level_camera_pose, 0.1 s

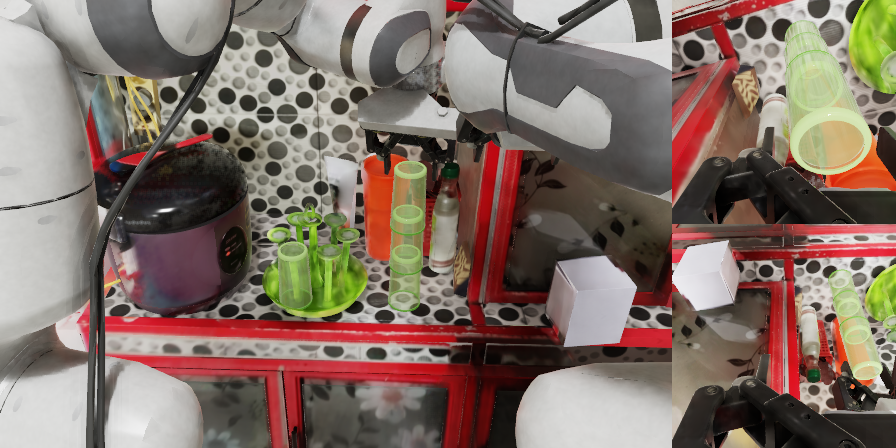R 207 331 653, 2 87 49, -100 -2 7, 87. L 113 467 874, 6 98 20, -95 0 31, 74. Camera 738, -1 54 84, 100 2 0
R552583413502587549400498507087 L528617468506598520405500531074

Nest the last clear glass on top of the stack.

L528609468506598519405500531073
